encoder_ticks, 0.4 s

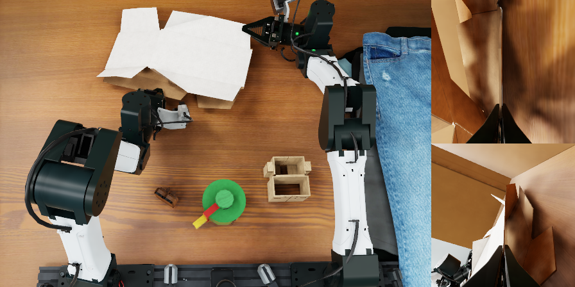R joints 2 167 128 34 -79 64, 607 -70 79, 17 98 -3, 35 -9 -93, 2. L joints -13 117 39 50 0 91, 453 155 27, 86 -18 -47, -46 12 -88, 3. Camera 29 35 866, 32 -3 -95, -1 -100 2
2075,3946,3499,2435,1153,2778,2,1905,3385,2493,2613,2043,3087,3

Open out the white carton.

2077,3923,3487,2463,1160,2799,0,1898,3377,2488,2617,2051,3080,0
